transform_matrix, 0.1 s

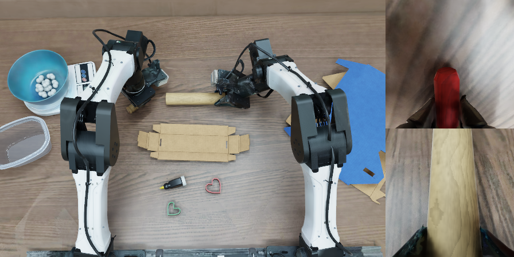R 455 -54 21, 1 71 -70, 100 -1 0, 36. L 453 181 17, -3 1 -100, -76 -65 2, 16. Camera 26 22 900, 36 0 -93, -2 -100 -1
right matrix: 0.011 1.000 0.005 0.455 0.702 -0.011 0.712 -0.054 0.712 -0.004 -0.702 0.021; gripper: 0.036
left matrix: 0.652 -0.758 -0.030 0.453 -0.758 -0.652 0.009 0.181 -0.027 0.016 -1.000 0.017; gripper: 0.016

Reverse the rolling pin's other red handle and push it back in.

right matrix: 0.017 1.000 -0.013 0.452 0.690 -0.003 0.724 -0.051 0.724 -0.021 -0.689 0.021; gripper: 0.026
left matrix: 0.118 -0.993 -0.022 0.450 -0.993 -0.118 0.015 0.181 -0.018 0.020 -1.000 0.022; gripper: 0.000
